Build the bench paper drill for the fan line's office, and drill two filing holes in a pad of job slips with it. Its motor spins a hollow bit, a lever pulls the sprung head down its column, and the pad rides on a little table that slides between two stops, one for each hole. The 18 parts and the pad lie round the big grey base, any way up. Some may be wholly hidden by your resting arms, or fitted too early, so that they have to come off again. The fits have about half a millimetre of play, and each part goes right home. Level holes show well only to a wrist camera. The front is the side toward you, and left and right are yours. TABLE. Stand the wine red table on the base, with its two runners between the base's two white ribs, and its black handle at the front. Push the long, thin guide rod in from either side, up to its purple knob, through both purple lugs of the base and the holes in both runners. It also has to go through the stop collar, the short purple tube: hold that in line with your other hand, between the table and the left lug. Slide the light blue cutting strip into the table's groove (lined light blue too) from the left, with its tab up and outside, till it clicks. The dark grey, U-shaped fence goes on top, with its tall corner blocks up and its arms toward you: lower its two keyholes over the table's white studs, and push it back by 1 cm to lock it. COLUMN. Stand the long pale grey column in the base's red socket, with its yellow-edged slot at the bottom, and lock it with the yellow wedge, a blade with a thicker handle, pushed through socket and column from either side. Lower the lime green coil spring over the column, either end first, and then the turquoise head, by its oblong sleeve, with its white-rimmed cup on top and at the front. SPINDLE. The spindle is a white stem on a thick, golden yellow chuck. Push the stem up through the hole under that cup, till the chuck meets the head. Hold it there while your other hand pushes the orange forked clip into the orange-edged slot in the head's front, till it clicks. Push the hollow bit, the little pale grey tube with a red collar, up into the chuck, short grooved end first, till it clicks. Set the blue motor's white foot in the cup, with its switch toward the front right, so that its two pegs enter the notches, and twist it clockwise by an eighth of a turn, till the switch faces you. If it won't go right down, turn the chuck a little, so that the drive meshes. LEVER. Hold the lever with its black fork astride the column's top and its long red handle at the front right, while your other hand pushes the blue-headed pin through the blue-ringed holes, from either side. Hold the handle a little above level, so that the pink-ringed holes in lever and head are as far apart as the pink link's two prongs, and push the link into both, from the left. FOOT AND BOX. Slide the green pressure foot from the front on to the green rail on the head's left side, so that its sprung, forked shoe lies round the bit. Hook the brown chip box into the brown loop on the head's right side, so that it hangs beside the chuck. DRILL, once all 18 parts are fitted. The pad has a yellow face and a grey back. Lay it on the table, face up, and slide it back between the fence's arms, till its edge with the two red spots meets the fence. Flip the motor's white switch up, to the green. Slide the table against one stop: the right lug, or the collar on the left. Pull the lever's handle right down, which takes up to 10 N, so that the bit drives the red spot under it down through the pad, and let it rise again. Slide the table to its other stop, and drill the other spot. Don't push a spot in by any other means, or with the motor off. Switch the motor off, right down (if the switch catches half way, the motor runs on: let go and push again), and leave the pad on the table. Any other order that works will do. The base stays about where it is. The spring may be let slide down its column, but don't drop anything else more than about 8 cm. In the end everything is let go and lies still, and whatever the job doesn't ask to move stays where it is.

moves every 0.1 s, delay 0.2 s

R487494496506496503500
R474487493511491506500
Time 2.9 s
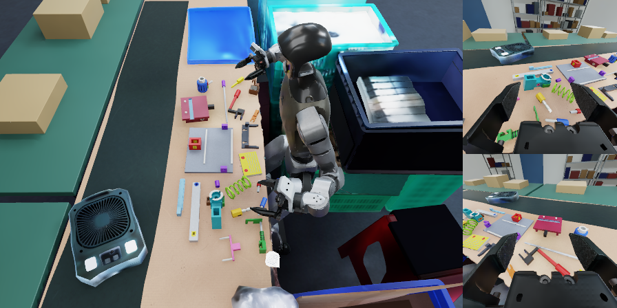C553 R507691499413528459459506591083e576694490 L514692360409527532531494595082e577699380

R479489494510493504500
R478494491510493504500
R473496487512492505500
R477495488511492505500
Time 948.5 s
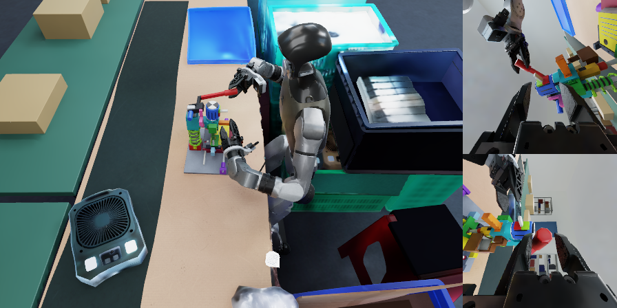C553 R496671445443499418499400502034e557695498 L494688428477482596446584502044e544694365

L504490499500501479490
L504489500500501479492
L504489501501501479489
L504489503501501479493
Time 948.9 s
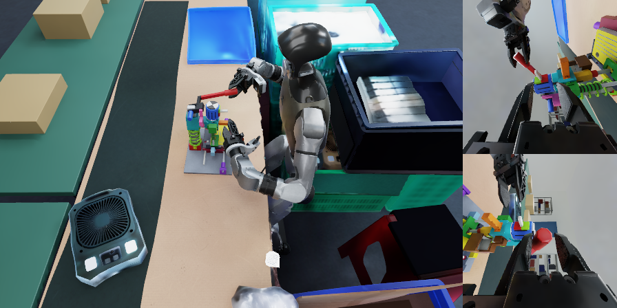C553 R496671445443499418499400502034e557695498 L495686427473491596468595500033e544691362

L503489503501501479490
L502489503500500478493
L502491505500500478500
L501491507501500478500
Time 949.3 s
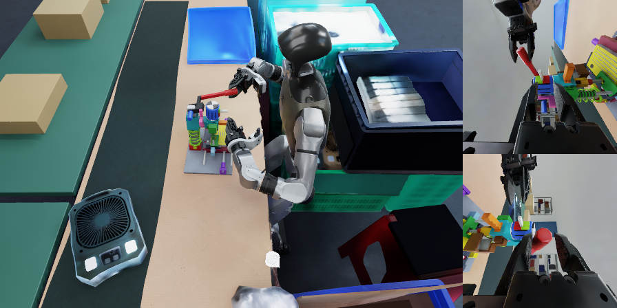C553 R496671445443499418499400502034e557695498 L496683427472499596493600499020e543687359

L500494505501500486500
L500496502501500493500
hold
hold
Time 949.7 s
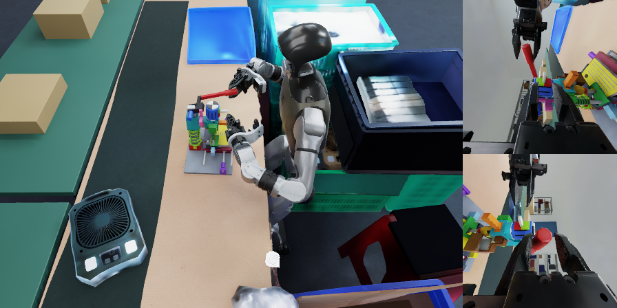C553 R496671445443499418499400502034e557695498 L496681429472504596510599499020e543684358

hold
hold
hold
hold
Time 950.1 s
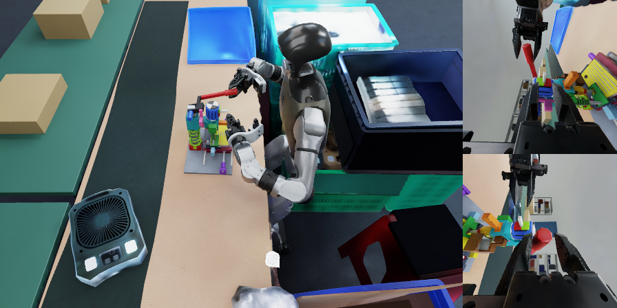C553 R496671445443499418499400502034e557695498 L496681429472504596511599499020e543684358

hold
hold
hold
hold
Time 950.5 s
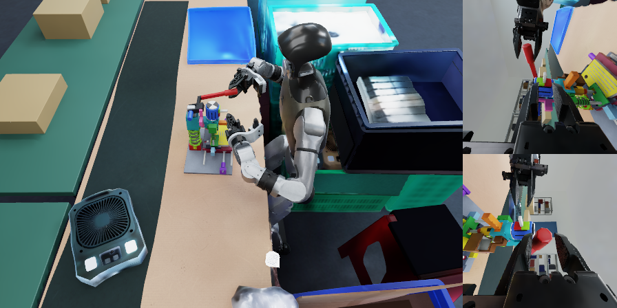C553 R496671445443499418499400502034e557695498 L496680429472504596512599499020e543684358

hold
hold
hold
hold
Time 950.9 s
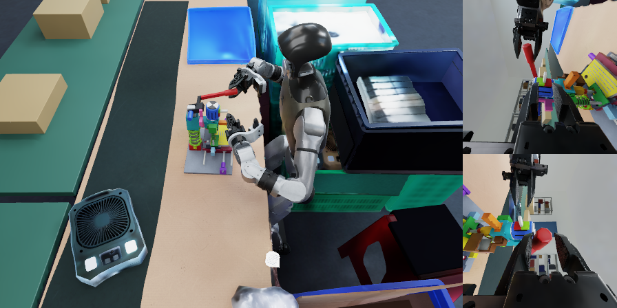C553 R496671445443499418499400502034e557695498 L496680429472504596512599499020e542684358

hold
hold
hold
hold
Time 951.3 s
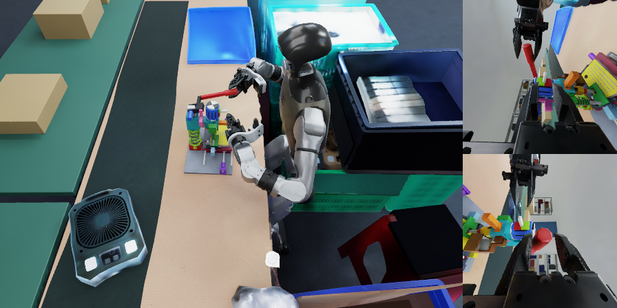C553 R496671445443499418499400502034e557695498 L496680429472504596512599499020e542684358

hold
hold
L499500504
L498501508
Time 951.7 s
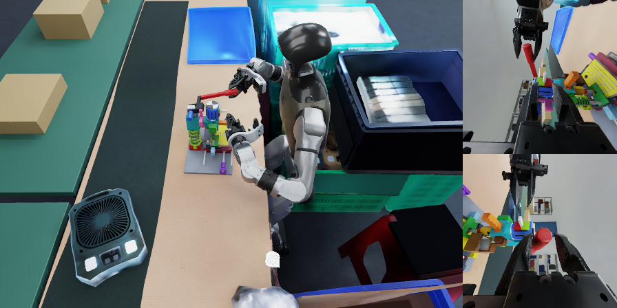C553 R496671445443499418499400502034e557695498 L496680429472504596512599499020e542684358

L498501510
L498503510
L498504509
L499504509
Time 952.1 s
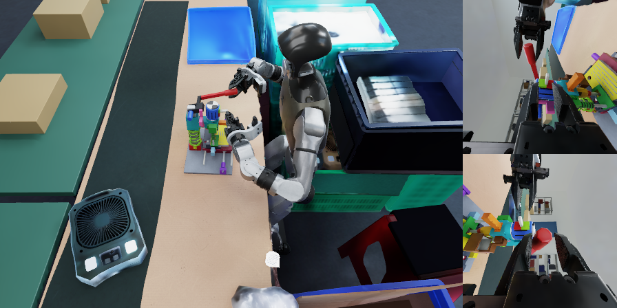C553 R496671445443499418499400502034e557695498 L495680432472503596511599500020e541685359

L499504507
L499503506
L499503506
L499503507
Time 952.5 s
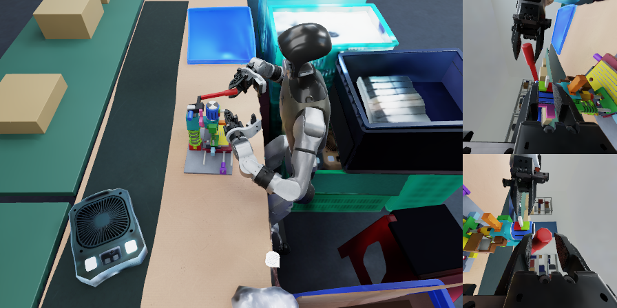C553 R496671445443499418499400502034e557695498 L495680434472503596511599500020e539686360

L499503507
L500503507
L500503507
L500503507
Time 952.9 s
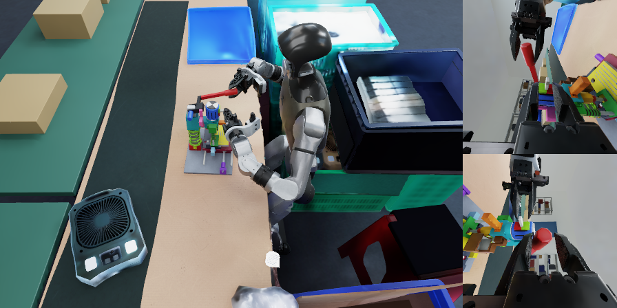C553 R496671445443499418499400502034e557695498 L494680436471503596512599500020e538687361

L499502507499501501500
L499502507
L499503507
L498504505
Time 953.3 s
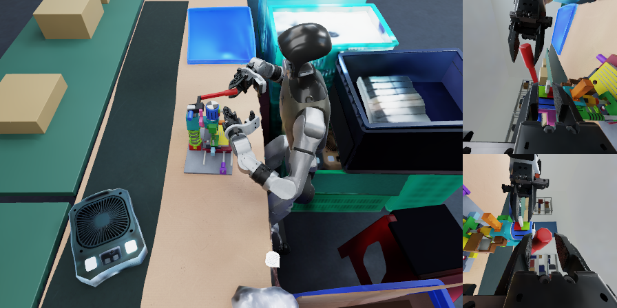C553 R496671445443499418499400502034e557695498 L494680438472503596511599500020e537688362

L499504503
L499504502
L499504501500500501480
L499503501500500501480
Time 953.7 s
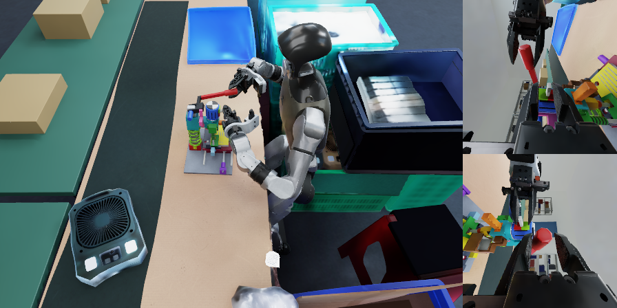C553 R496671445443499418499400502034e557695498 L493680439472503596511599500020e536688363

L500502501500500500493
L500501501500499500495
L500501501500500500495
L500501501500500500495
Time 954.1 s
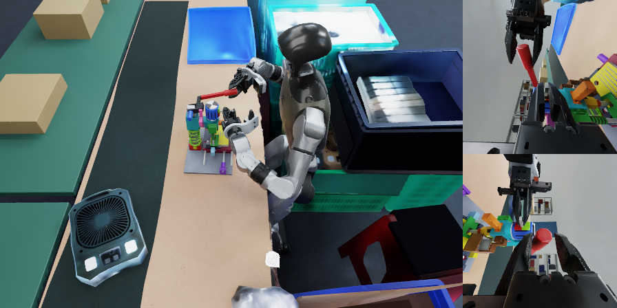C553 R496671445443499418499400502034e557695498 L493681439472503596510599500005e536689363

hold
hold
hold
hold
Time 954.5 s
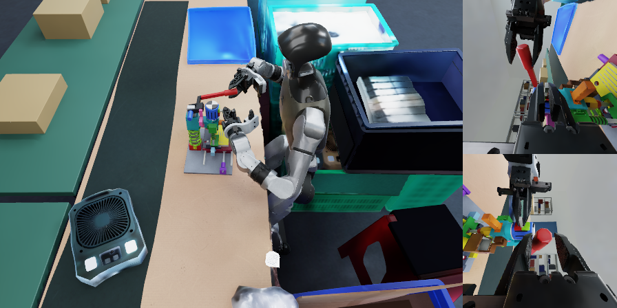C553 R496671445443499418499400502034e557695498 L493681439472503596510599500005e536689363

hold
hold
hold
L500502500500500507495
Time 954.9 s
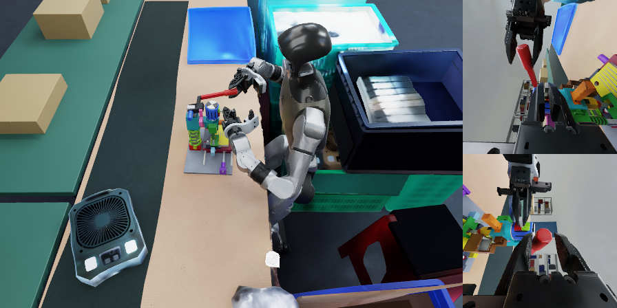C553 R496671445443499418499400502034e557695498 L493681439472503596510599500005e536689364

L500504500500500515495
L500503499500499513495
L499504498500499514495
L498506499500499516495
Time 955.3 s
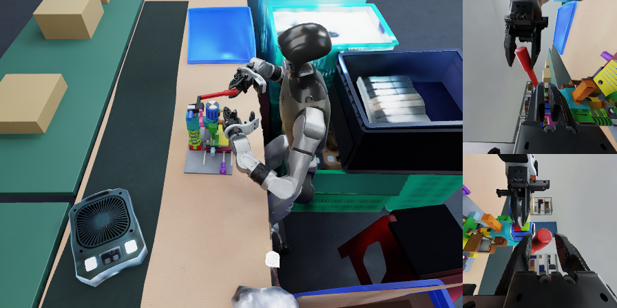C553 R496671445443499418499400502034e557695498 L494681439472498596499600502006e537690364

L498507499500499520495
L497509498499499521494
L497508498498498514494
L497508498498498514494
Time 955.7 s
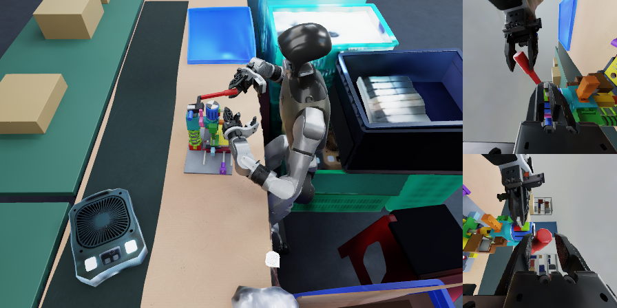C553 R496671445443499418499400502034e557695498 L494682440474490596478597505007e537692366

L496508498498498516494
L496509498498498512494
L496509498498498513494
L495509498498498515494
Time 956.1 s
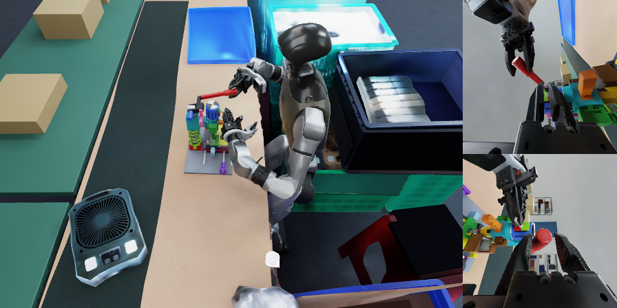C553 R496671445443499418499400502034e557695498 L494682439476484596461592506007e538694367

L495509499498498512494
L495508499497497505494
L496507499497497501494
L496507499497497500494
